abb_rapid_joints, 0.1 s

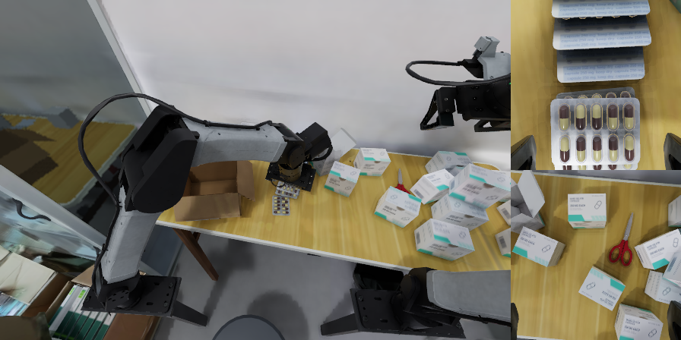R joints -14 77 97 -84 -6 -10, 275 -358 308, 45 -1 -89, -3 -100 -1, 98. L joints -55 127 99 -43 -14 -35, 323 -73 53, 38 -11 -92, -30 -95 -1, 83. Camera -75 -2 570, 64 6 -76, 6 -100 -3
T_ROB_R: MoveAbsJ [-14.0,77.2,97.1,-83.6,-5.9,-10.2], vmax, fine, tool0;
T_ROB_R: g_MoveTo 98.2;
T_ROB_L: MoveAbsJ [-54.8,126.6,98.7,-43.1,-14.4,-34.8], vmax, fine, tool0;
T_ROB_L: g_MoveTo 83.3;

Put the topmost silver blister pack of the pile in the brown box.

T_ROB_L: MoveAbsJ [-54.0,128.7,98.2,-40.1,-14.0,-33.6], vmax, fine, tool0;
T_ROB_L: g_MoveTo 84.0;
